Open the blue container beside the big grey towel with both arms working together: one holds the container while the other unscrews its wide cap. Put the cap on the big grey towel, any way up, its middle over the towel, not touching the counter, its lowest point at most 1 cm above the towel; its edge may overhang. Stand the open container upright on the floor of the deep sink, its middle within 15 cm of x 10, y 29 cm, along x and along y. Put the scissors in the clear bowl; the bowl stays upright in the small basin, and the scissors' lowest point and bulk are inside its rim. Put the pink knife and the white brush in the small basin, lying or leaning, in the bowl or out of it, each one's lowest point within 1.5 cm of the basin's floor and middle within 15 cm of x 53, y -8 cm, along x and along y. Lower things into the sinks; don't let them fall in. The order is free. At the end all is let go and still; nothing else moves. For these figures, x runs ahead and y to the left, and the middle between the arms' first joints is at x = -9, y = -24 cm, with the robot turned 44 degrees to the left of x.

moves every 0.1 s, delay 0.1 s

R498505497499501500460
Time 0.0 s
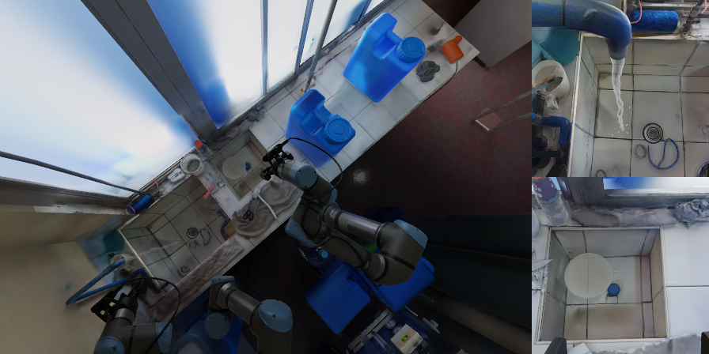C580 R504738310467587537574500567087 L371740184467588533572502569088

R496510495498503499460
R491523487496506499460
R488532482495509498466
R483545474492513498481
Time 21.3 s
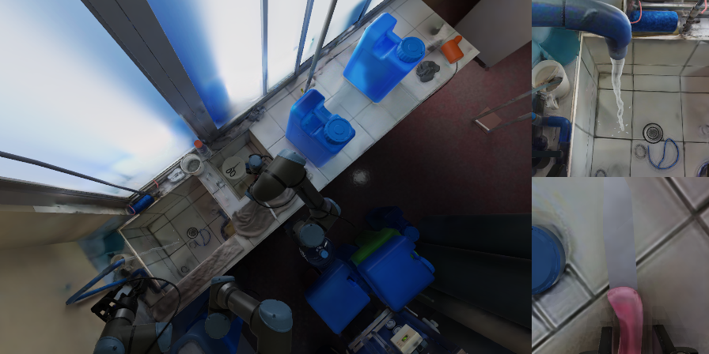C580 R484889328500600499600500505029 L371740184467588533572502569088

R499432501
R499432501
R499431500
R499431500
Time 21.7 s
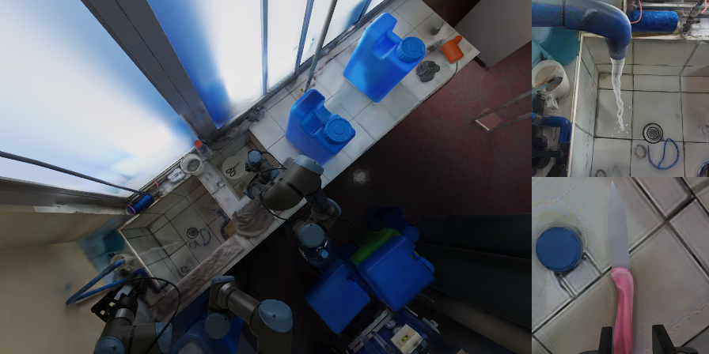C580 R484867328500600499600500505029 L371740184467588533572502569088

R499430500
R499430499
R501433488501495500506
R503437476501490500506
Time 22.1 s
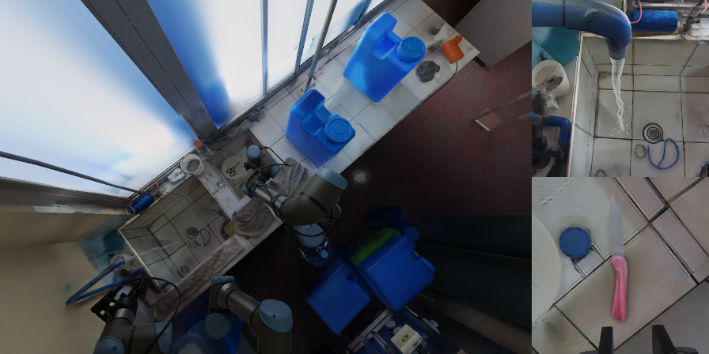C580 R485842328500600499600500505029 L371740184467588533572502569088

R507452458501482500505
R510465447500478501500
R513479438500475501500
R513483436500474501500
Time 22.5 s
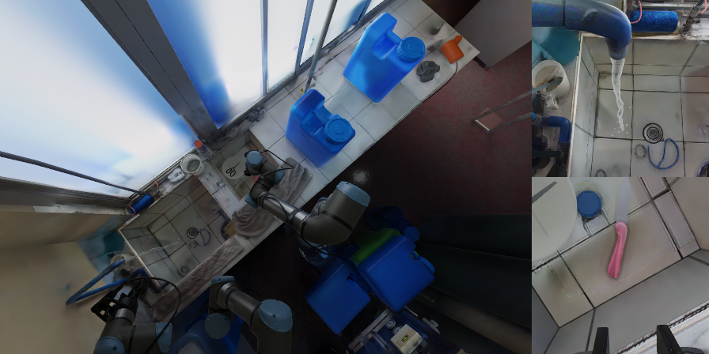C580 R488826313500600500596500527035 L371740184467588533572502569088

R513486435500474500500
R513486435500474500500
R512488442501477500500
R510490449501479500500
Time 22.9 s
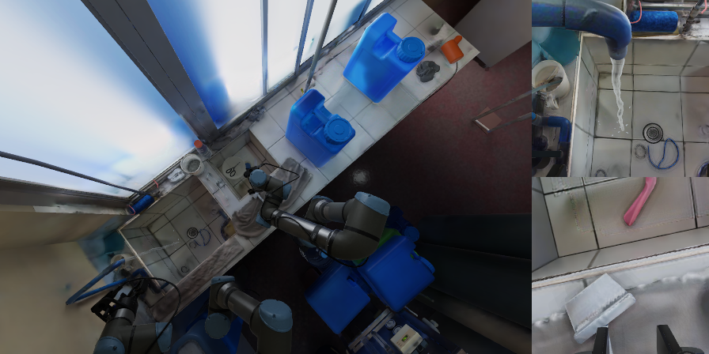C580 R493821289500600499583500556035 L371740184467588533572502569088

R507493466501486500500
R505495477500490500500
R502498491500496501500
R500499496
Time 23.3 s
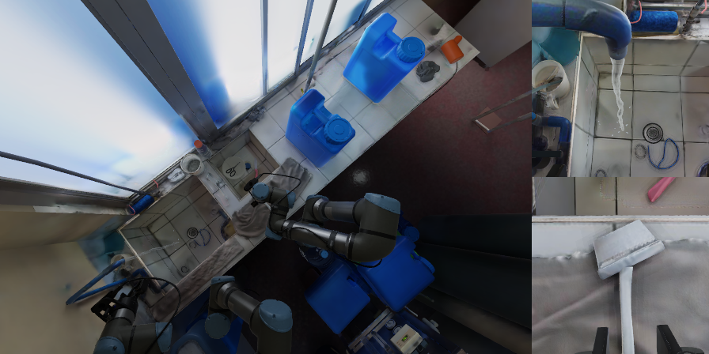C580 R496818277501600500572500569035 L371740184467588533572502569088

hold
hold
hold
R500506501
R500512501
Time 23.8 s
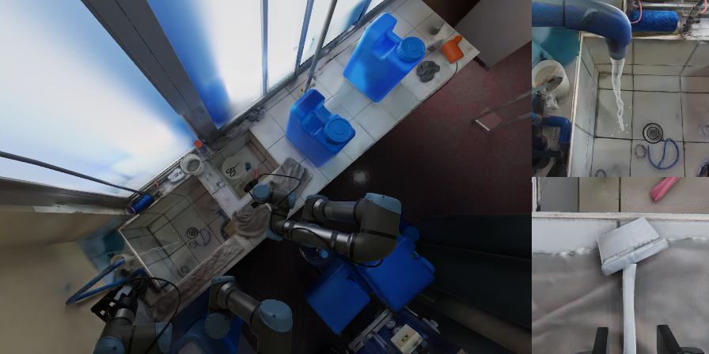C580 R496818277500600500571500570035 L371740184467588533572502569088

R499530502
R498542502
R499546502
R500539501
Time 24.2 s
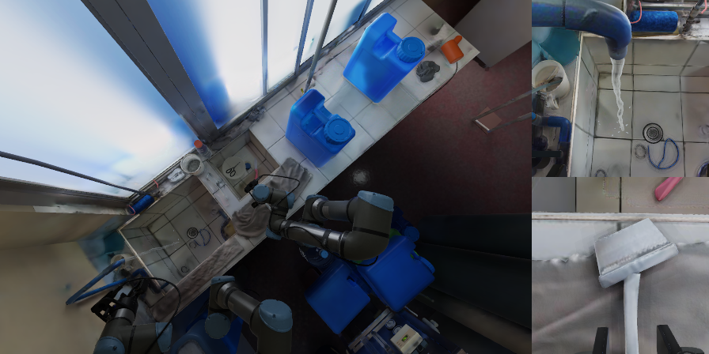C580 R495829277500600500571500570035 L371740184467588533572502569088

R501526501
R501518500
R500507500
R500504500
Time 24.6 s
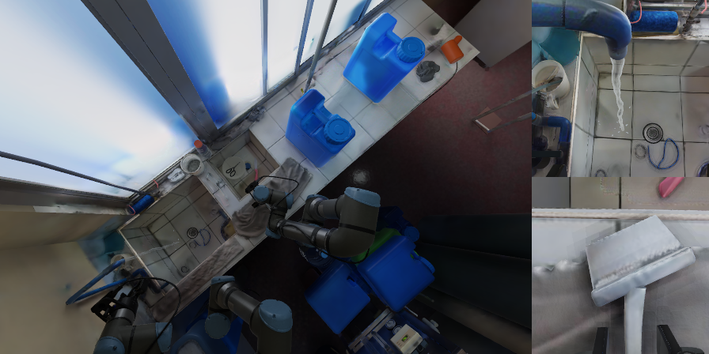C580 R495838278500600500571500570035 L371740184467588533572502569088

R500500500500500499465
R500500500500500500465
R500500500500500500467
R499500500500500500483
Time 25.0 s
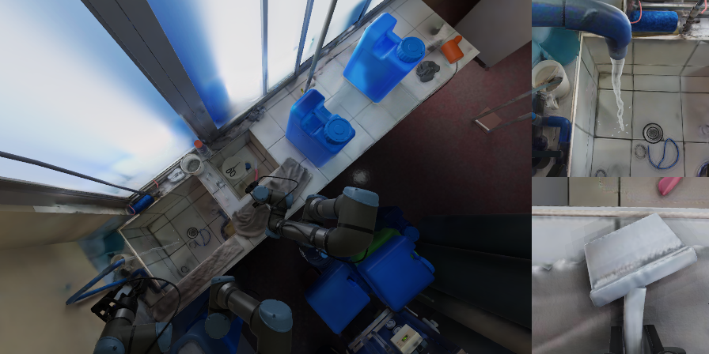C580 R495839278500600500571500570013 L371740184467588533572502569088

R500500500500500500492
R500500500500500500493
R500500500500500500493
R500500500500500500493
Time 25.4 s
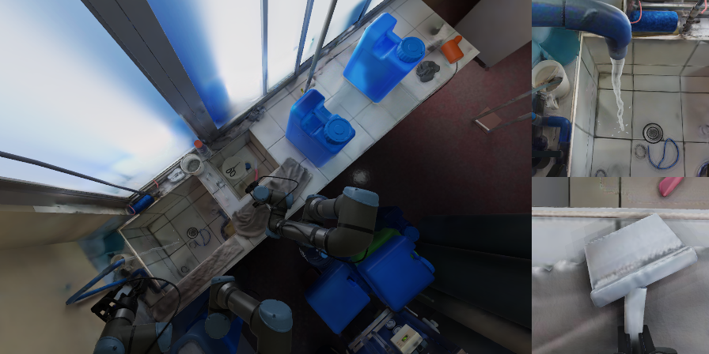C580 R495839278500600500571500570008 L371740184467588533572502569088

hold
hold
hold
hold
